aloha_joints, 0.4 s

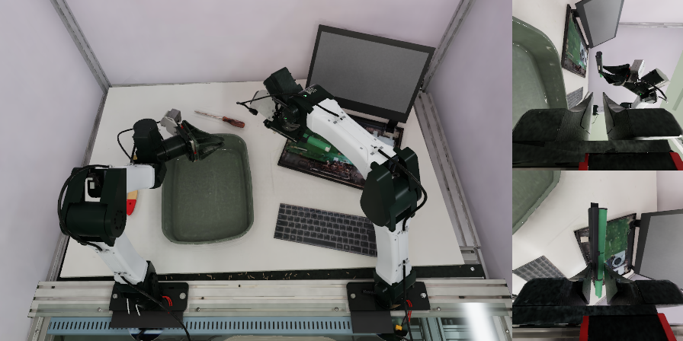R joints 34 115 109 -56 10 -30, 407 -82 175, 47 11 -87, 79 -49 37, 24. L joints -3 100 44 42 54 -79, 380 129 177, 52 -84 -13, 9 -10 99, 18. Camera -181 -3 958, 51 3 -86, 0 -100 -3
[-0.052, 1.745, 0.761, 0.729, 0.947, -1.383, 0.21, 0.597, 2.003, 1.895, -0.986, 0.171, -0.527, 0.28]

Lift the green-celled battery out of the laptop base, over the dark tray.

[-0.069, 1.808, 0.812, 0.919, 1.125, -1.515, 0.76, 0.817, 2.097, 2.154, -1.201, 0.357, -0.250, 0.00]
